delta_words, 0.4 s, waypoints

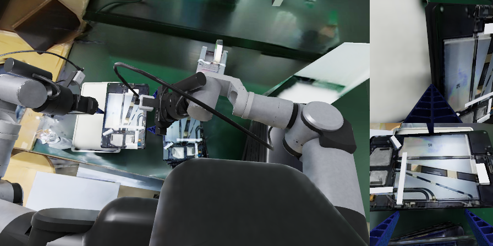R -128 736 213, -70 72 2, 2 -1 100, 103. L -301 735 223, 37 92 14, 93 -36 -9, 0. Camera 895, 0 97 24, 100 0 0

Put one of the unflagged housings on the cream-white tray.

R left 33 up 1 away 1 tipleft 5 L left 5 down 8 away 2 cw 1 tipright 2
